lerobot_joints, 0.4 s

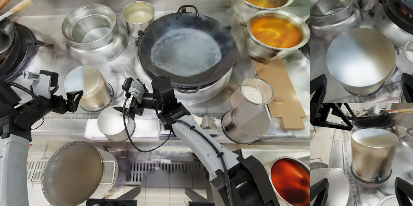R joints 29 109 75 19 -47 -13, 398 152 227, 22 96 -18, 98 -22 3, 90. L joints 31 88 80 -34 35 29, 408 340 266, 82 -18 -54, -24 -97 -3, 98. Camera 152 -2 709, 42 5 -91, 2 -100 -5
{"right_j1.pos": 29.2, "right_j2.pos": 109.0, "right_j3.pos": 74.5, "right_j4.pos": 19.4, "right_j5.pos": -46.9, "right_j6.pos": -12.6, "right_grip.pos": 91, "left_j1.pos": 30.6, "left_j2.pos": 87.6, "left_j3.pos": 80.4, "left_j4.pos": -34.4, "left_j5.pos": 35.1, "left_j6.pos": 29.4, "left_grip.pos": 100}

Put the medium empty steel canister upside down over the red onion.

{"right_j1.pos": 31.0, "right_j2.pos": 93.6, "right_j3.pos": 57.2, "right_j4.pos": 25.6, "right_j5.pos": -39.4, "right_j6.pos": -8.8, "right_grip.pos": 88, "left_j1.pos": 19.4, "left_j2.pos": 85.4, "left_j3.pos": 83.0, "left_j4.pos": -39.4, "left_j5.pos": 10.0, "left_j6.pos": 9.7, "left_grip.pos": 100}
